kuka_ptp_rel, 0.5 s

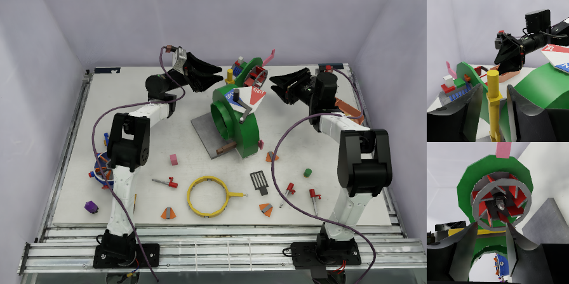R joints 0 109 68 28 -31 75, 523 -181 195, 83 52 -21, -9 -24 -97, 37. L joints -14 139 103 83 63 -43, 508 15 265, 9 -94 33, -99 -10 -1, 31. Camera -165 18 971, 51 2 -86, -1 -100 -2

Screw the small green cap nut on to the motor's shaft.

R: PTP_REL {A1 -3.30, A2 -10.90, A3 5.66, A4 -28.80, A5 -2.74, A6 -19.39}
R: GRIP(37.1)
L: GRIP(31.6)
